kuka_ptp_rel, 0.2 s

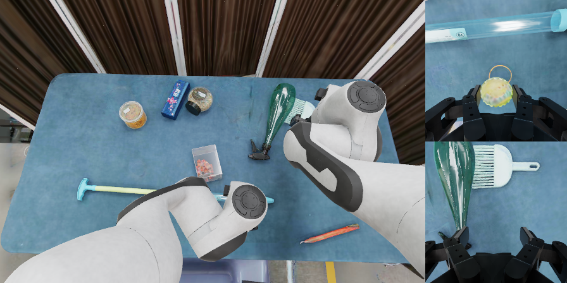R joints -8 10 3 -130 -6 152 -28, 583 -297 162, 20 -5 -98, -28 -96 0, 76. L joints -11 11 -36 -146 5 150 -92, 283 -81 66, -10 1 -99, -6 -100 0, 45. Camera 250 -14 865, 36 2 -93, 10 -100 1

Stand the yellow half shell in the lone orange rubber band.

R: GRIP(76.4)
L: PTP_REL {A1 -1.10, A2 1.65, A3 1.39, A4 0.25, A5 1.44, A6 1.18, A7 -0.94}
L: GRIP(5.3)
